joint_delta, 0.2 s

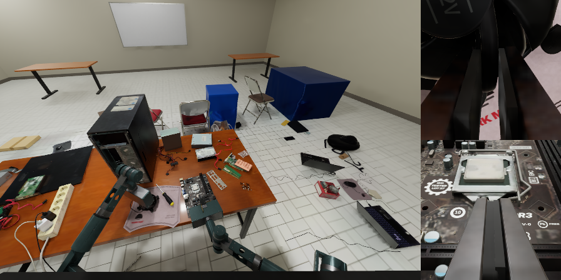R joints -82 99 33 -68 -69 37 82, 525 62 31, 89 32 -33, 34 -94 0, 0. L joints -97 -90 113 -106 -2 113 1, 466 347 65, 0 0 -100, -42 -91 0, 6. Torso joints 140. Base. Camera 104 0 790, 78 0 -63, 0 -100 -1

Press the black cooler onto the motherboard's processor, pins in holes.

R498499504495519500484500 L500500500499500506501494 B500500500
